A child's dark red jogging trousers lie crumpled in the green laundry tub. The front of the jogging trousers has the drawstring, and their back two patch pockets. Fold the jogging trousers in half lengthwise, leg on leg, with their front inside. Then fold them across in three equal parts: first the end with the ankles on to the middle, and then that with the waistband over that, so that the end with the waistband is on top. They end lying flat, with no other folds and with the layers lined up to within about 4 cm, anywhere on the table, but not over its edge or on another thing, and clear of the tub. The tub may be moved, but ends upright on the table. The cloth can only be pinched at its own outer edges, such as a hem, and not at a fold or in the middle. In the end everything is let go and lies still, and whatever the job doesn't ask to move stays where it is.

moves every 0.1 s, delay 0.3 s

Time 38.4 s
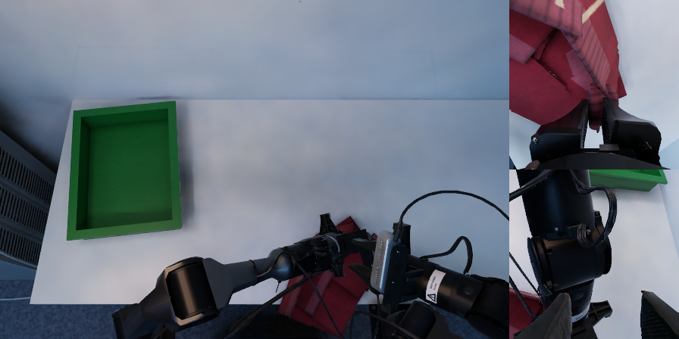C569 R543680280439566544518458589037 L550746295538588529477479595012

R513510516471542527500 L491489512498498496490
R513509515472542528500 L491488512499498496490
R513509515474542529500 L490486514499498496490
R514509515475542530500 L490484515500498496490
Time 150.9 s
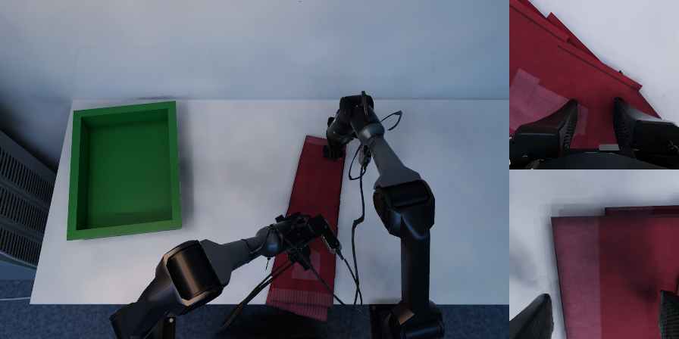C569 R548762365489599502477500403058 L523763294504600505451498587033

R499506503501500500460 L498505499
R499506502500500500477 L498505499
R499506502500500500490 L497505499
R499506502500499500490 L497505499
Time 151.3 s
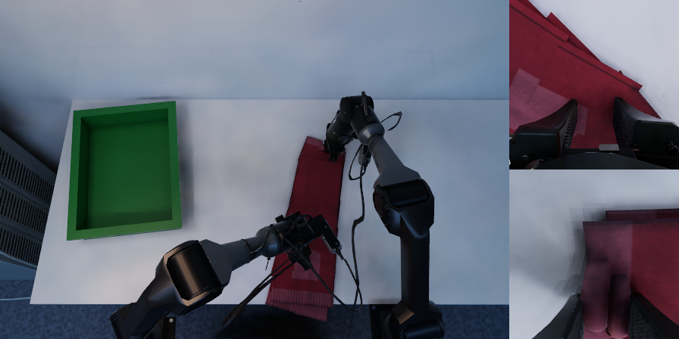C569 R548763366488599502477499403018 L523763294504600505451498587033

R499505501500499500490 L497505499
R499498499502500499490 L498505498
R499491496503500499490 L498505498
R498476491505500498490 L497505499
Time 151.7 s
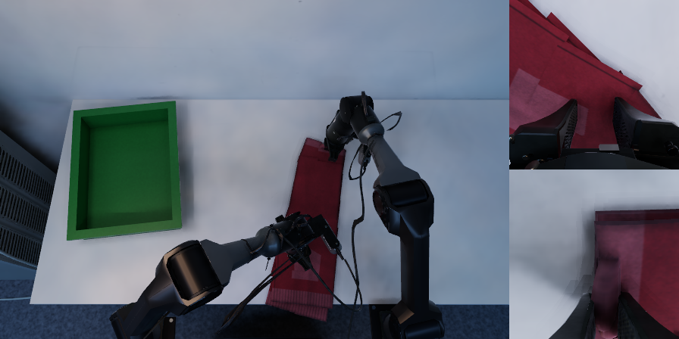C569 R548764366488599502477500403012 L523763294504600505451498587033

R498461488508500498490 L497505499
R497458489508500498490 L497505499
R496463492507500498490 L497505498
R497478495504500498490 L497505498
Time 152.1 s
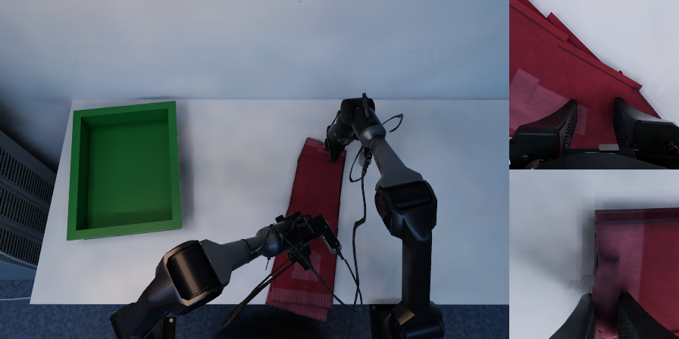C569 R548761365489599506477503403012 L523763294504600505451498587033

R499488497 L497505499
R500493498 L497505499
R500494498 L497505498
R500494499 L497505499
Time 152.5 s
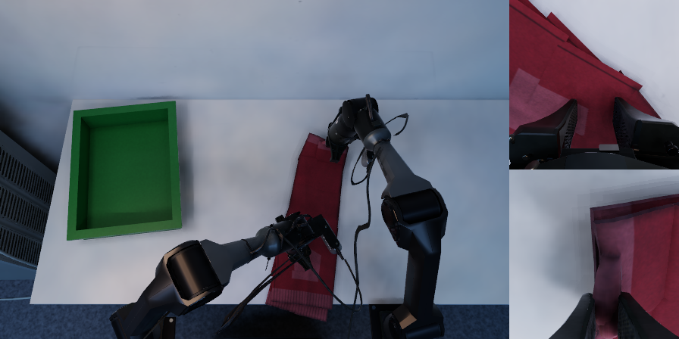C569 R547752363490599512477509403012 L523763294505600505451498587033

R499493499 L497505499
R499494499 L497505498
R499496499 L497505499
L497505499
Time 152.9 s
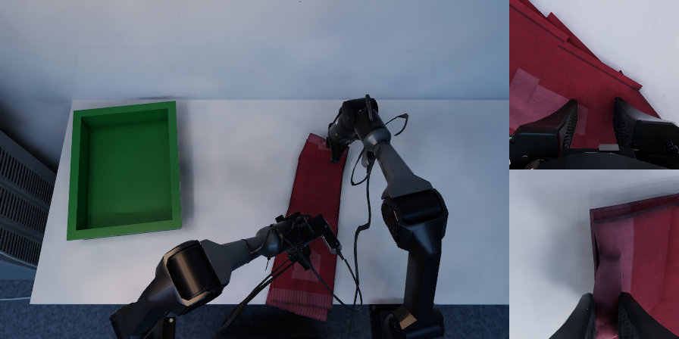C569 R547751362490599512477509403012 L523763294505600505451498587033

L497505499
L497505498
L497505498
L497505499
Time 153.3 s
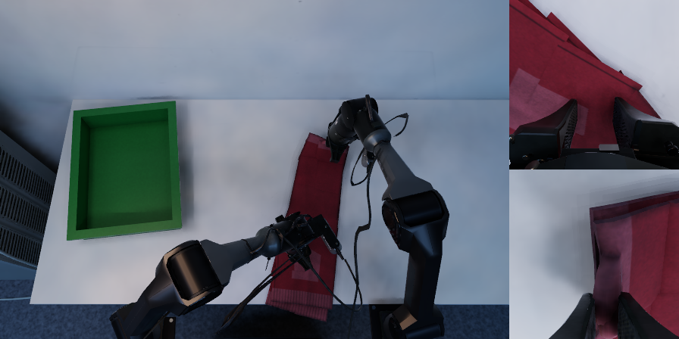C569 R547750362491599513478510403012 L523763294505600505451498587033

L497498499
L497491498
R499493503503497500490 L490474502500498500500
R498486505505494500490 L483457505501496498500
R496468509511487499490 L468442513504492494500
R495453513515481498490 L455436520506488492500
R494439515520476497490 L442438522508484490500
R494431517523474496490 L435441521510482489500
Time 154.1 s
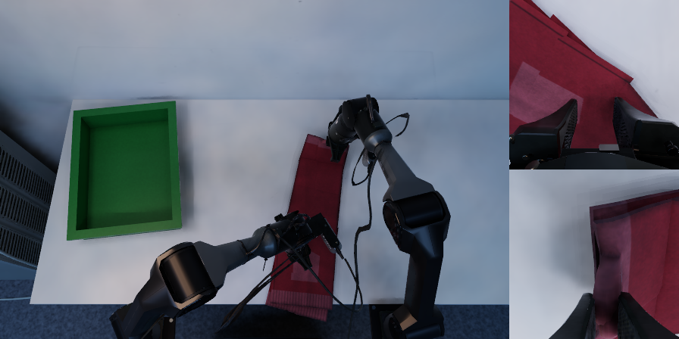C569 R546748362490598515480513403012 L522757295507600506450498587033

R494423516526472494490 L430446515512482488500
R494419516527472492490 L429450511513482487500
R492420520528476493490 L434460506513483488500
R490423524529480495490 L440467502512485490500
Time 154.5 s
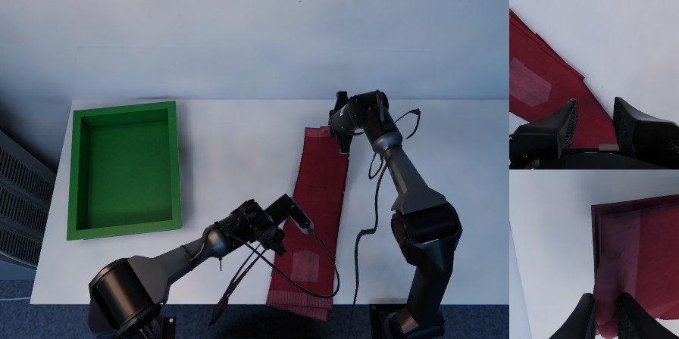C569 R545730365487594530505531405012 L504738300516597516436498577033

R487429530529485499490 L450476498511487492500
R485433534528488501490 L457481496510489493500
R484433534528491503490 L462485494509490494500
R484432533528492504490 L463487494509490494500
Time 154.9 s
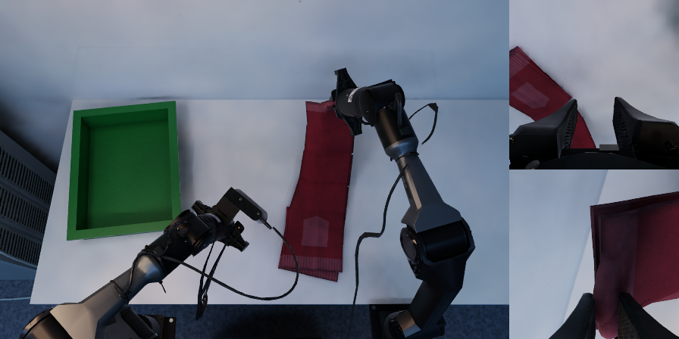C569 R542706370481583552530555422012 L484727302524591533423498563033

R485433530528493504490 L465490492509490495500
R486433527528493503490 L466492491509490495500
R488431522528494503490 L468494490509491495500
R489428518528494502490 L468495490509490495500
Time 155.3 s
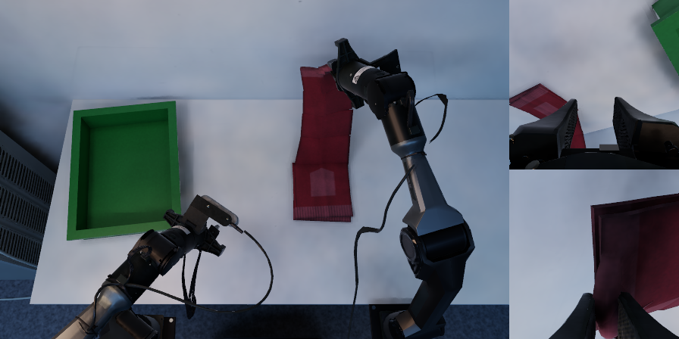C569 R538685380473564572534576445012 L472723299526586544416498554033

R491427513529495502490 L471497490510491496500
R493426509529496502490 L472499489510491496500
R495428504528497502490 L474501490510491496500
R496429501527497502490 L475502491509491497500
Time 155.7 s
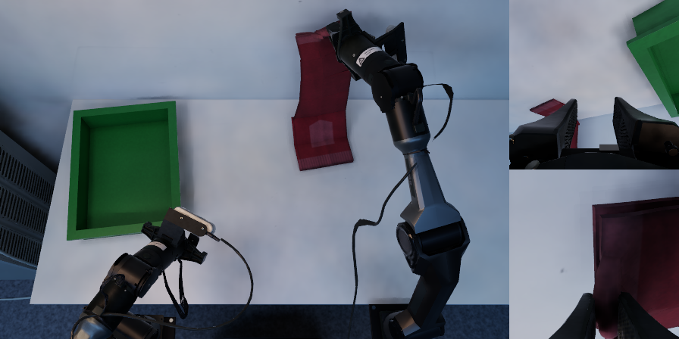C569 R534665387466541585534589471012 L463722296525580554410499544033

R497443499522498502490 L481500493508493497500
R498456498518498502490 L486499494506495498500
R499474499511499501490 L492498496504497499500
R499484501507500500490 L495497498
